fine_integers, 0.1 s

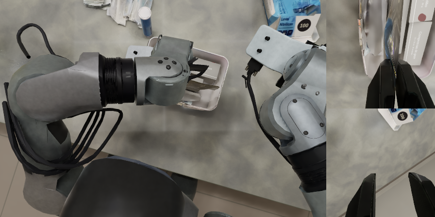R 343 -195 289, 47 -29 -84, 84 -17 52, 30. L 264 13 201, 8 -4 -100, 100 6 8, 3. Camera 157 4 695, 7 2 -100, 31 -95 0
34337,-19530,28872,20446,15833,2715,3010,26368,1313,20118,20955,22175,360,304

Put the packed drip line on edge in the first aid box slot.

34340,-19523,28878,20469,15828,2705,2976,25930,1209,18392,20938,22124,418,0
